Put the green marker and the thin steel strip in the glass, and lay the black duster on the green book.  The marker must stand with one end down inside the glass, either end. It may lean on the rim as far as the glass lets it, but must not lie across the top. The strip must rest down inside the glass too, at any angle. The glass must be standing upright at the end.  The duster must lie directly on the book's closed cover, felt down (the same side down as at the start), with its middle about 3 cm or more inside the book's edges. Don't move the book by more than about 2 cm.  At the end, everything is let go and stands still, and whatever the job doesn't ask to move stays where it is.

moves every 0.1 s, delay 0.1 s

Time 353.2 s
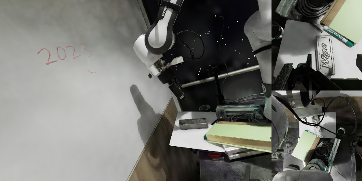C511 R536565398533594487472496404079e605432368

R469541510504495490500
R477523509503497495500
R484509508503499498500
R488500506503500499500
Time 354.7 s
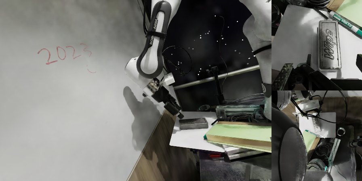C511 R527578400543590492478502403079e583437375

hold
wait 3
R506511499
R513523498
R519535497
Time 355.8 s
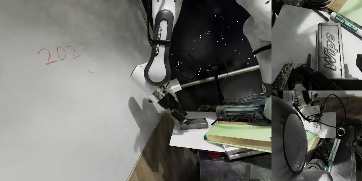C511 R532589398544589493478503402079e578440376

R510518503
R506510503501501502460
R504505504501501502460
R504504503501501503460
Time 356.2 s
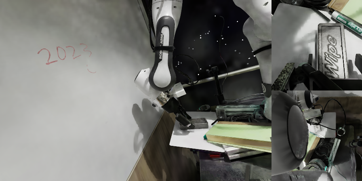C511 R534593398545589493478503402071e575441378

R504503503501501503464
R504503503501501502474
R505503503501501502481
R505503503501500502481
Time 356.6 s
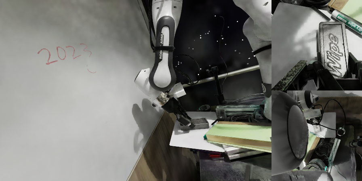C511 R534594398545589493478503403049e575441378

R505503503501500502481
R505503503
R505503502
R505503502
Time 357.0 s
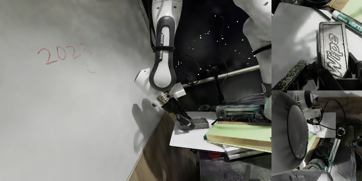C511 R534594398545589493478504403049e575441378

R505503502
R505503502
R505503502
R504502501
R503502501
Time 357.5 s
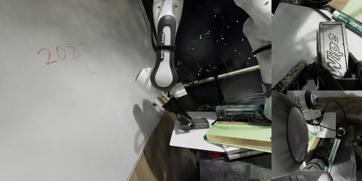C511 R535594398543590493478504403049e576441377

R502502501
R501502501
R501502501
R501502501
R501502501
R501502500
R501502500
R501502500
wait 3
R501489500
R501477500
R508463491497504499490
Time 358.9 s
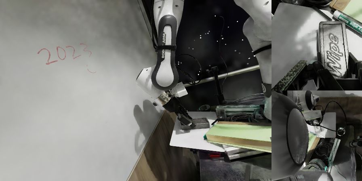C511 R535594399543590494477504403049e577440377

R515449482494507498490
R529451461489515497490
R541458444484521496490
R551469432481526495490
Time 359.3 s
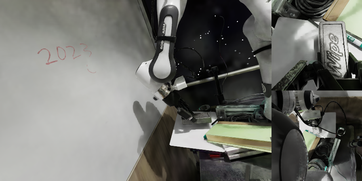C511 R539585394544589486469501405049e585437375

R555476427479528495490
R554480428479527496490
R550482430480526496490
R538488441483521498490
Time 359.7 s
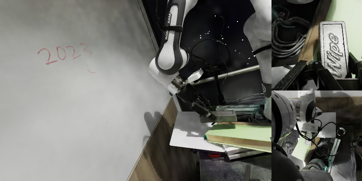C511 R556582375542581459444488418049e595433371

R528494452486516500490
R516502463490510501490
R508511471492506503490
R501516478494504503490
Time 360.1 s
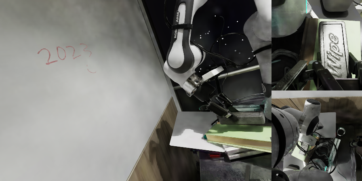C511 R567583362537575445430483430049e601432370

R498518482495501503490
R495513486496500502490
R492507489496499502490
R490502491496499503490
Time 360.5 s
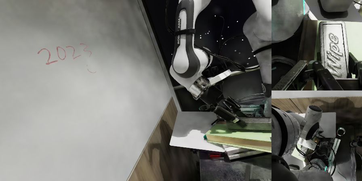C511 R570588359535574443428482433049e597433371

R488499492496499503490
R487498493497499503490
R487497493497499503490
R487497492497499503490
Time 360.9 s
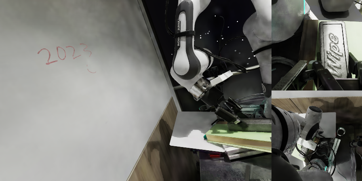C511 R570588359535574443429482432049e596433371

R488497492497499503490
R488497492497499503490
R488497492496499503490
R488497492496499503490
R488497492496499503490
R488497492496500503490
R488497492496500503529
R489497494497499502529
R491497495497499502529
R491497495498499501520
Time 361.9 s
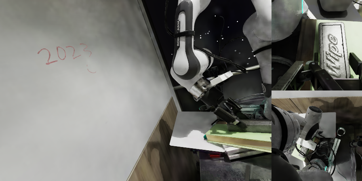C511 R570588358534574442429481433062e596433371

R491497495498499501511
R491497495
R491497495
R491497496
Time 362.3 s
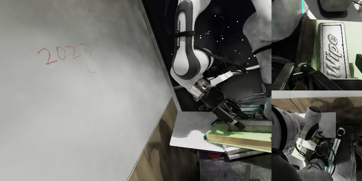C511 R570588358535574442429480432077e596433371

R491497496
R494497497
R496498497
R497498497
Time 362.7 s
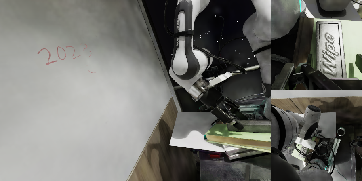C511 R568588358534574443429480432077e596433371

R497498497
R493488504
R489478511
R485470521498493501500
R483465530500487503500
R484472533502477505500
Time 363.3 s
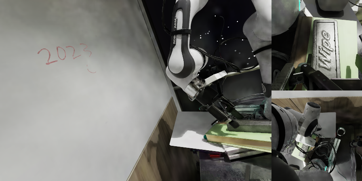C511 R566586359535574442431478431077e596433371

R486480531503468506500
R489489527504461507460
R490494523504457506460
R489497522504456506460
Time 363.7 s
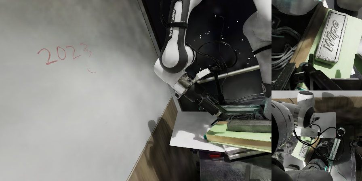C511 R560580368543578455454477415074e599432369

R488498524504455506460
R487500526505455507460
R485501527505456508460
R484502527505456508466
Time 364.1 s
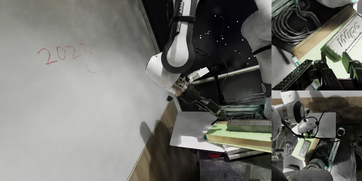C511 R556580373552584484503479402029e598433367

R484501527505456508476
R485500525504459508486
R488500523504463508495
R493499519503471506500
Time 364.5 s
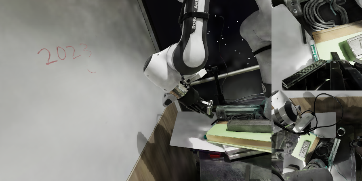C511 R550581380547588509544485412000e597432365

R497497516503478505500
R500495511502486504500
R501495509501492503500
R502495507501495503500
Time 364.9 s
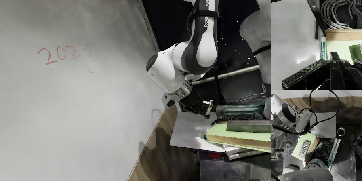C511 R548582382542589519562488422000e598432364

R502495507501496503500
R502496507502497502500
R503496507502497502500
R503496507502498502500
